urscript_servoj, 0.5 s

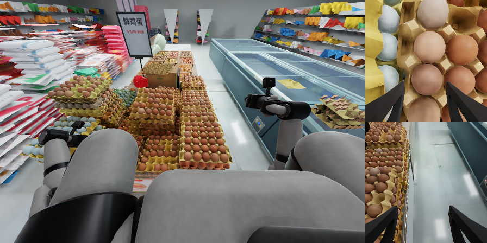R joints 7 21 27 -145 36 71 6, 546 -319 420, 91 -7 -41, -8 -100 0, 59. L joints 5 42 43 -83 -17 44 -71, 402 637 198, 47 -1 -88, -2 -100 0, 49. Torso joints 700. Base. Camera 62 62 738, 70 0 -72, 1 -100 1
servoj([0.1230, 0.3581, 0.4773, -2.5315, 0.6303, 1.2399, 0.1062]) # right
rq_move(87) # right
servoj([0.0933, 0.7331, 0.7482, -1.4485, -0.2987, 0.7714, -1.2364]) # left
rq_move(117) # left
set_torso([0.700])
set_base([0.000, 0.000, 0.0000])

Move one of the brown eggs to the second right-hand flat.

rq_move(86) # right
servoj([0.0908, 0.7316, 0.7470, -1.4485, -0.2987, 0.7647, -1.2364]) # left
rq_move(120) # left
set_base([0.000, 0.000, 0.0003])
